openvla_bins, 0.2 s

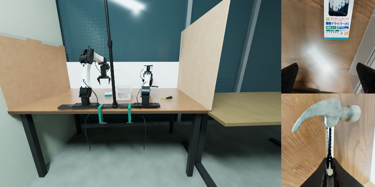R 131 -103 1502, 12 81 58, 29 -58 76, 10. L -394 -107 1232, -1 95 32, 97 -7 25, 91. Camera 369, 0 -97 -26

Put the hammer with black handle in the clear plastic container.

128 128 128 128 128 128 0 128 128 128 128 128 128 255
